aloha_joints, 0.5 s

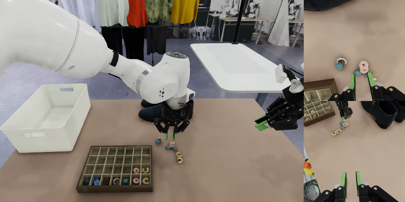R joints -11 -58 -1 -166 37 113 -91, 310 -339 207, 22 53 -82, 92 -38 0, 22. L joints -39 18 -11 -108 7 128 -51, 403 -70 57, 0 -1 -100, 0 -100 1, 29. Camera -95 4 577, 82 0 -57, 0 -100 0
[-0.685, 0.322, -0.192, -1.882, 0.118, 2.232, -0.894, 0.33, -0.188, -1.004, -0.022, -2.899, 0.652, 1.972, -1.581, 0.26]

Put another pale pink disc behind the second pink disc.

[-0.687, 0.370, -0.187, -1.803, 0.120, 2.189, -0.872, 0.34, -0.188, -1.004, -0.022, -2.899, 0.652, 1.972, -1.581, 0.25]
